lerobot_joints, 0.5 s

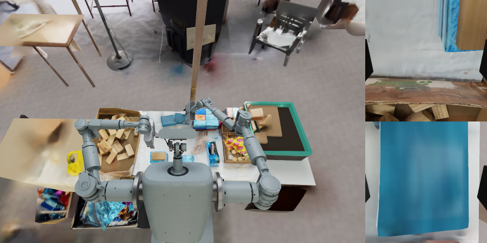R joints 25 94 2 -30 90 52 -61, 670 -10 67, 20 38 -90, 98 -3 21, 88. L joints -42 66 -1 -115 -86 91 -1, 381 194 237, 0 0 -100, -100 0 0, 88. Camera -155 -38 1474, 49 2 -87, 1 -100 -2
{"right_j1.pos": 25.3, "right_j2.pos": 94.3, "right_j3.pos": 2.0, "right_j4.pos": -29.9, "right_j5.pos": 90.0, "right_j6.pos": 51.8, "right_j7.pos": -61.0, "right_grip.pos": 100, "left_j1.pos": -42.0, "left_j2.pos": 65.8, "left_j3.pos": -1.1, "left_j4.pos": -115.1, "left_j5.pos": -86.4, "left_j6.pos": 91.1, "left_j7.pos": -0.7, "left_grip.pos": 100}

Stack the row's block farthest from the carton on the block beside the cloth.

{"right_j1.pos": 22.6, "right_j2.pos": 100.0, "right_j3.pos": 5.1, "right_j4.pos": -18.4, "right_j5.pos": 90.6, "right_j6.pos": 50.5, "right_j7.pos": -69.0, "right_grip.pos": 100, "left_j1.pos": -41.7, "left_j2.pos": 65.9, "left_j3.pos": -1.0, "left_j4.pos": -115.2, "left_j5.pos": -86.4, "left_j6.pos": 90.8, "left_j7.pos": -0.9, "left_grip.pos": 100}
